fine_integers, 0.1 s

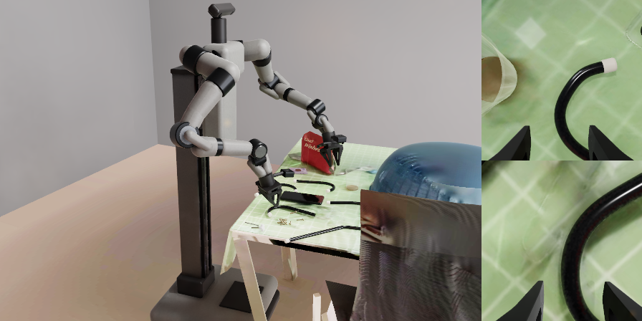R 293 -106 29, 23 22 -95, 70 -72 0, 35. L 470 192 108, 31 -38 -87, -79 -62 -1, 34. Base. Camera 741 -1722 813, -32 88 -34, 94 34 0
29329,-10571,2929,-27702,-11215,-4547,3461,47034,19185,10793,25648,-12481,6700,3437,0,0,0

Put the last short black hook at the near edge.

29535,-10333,1741,-27719,-11187,-4488,3552,47043,19181,10767,25652,-12481,6685,3612,-2,-4,-1
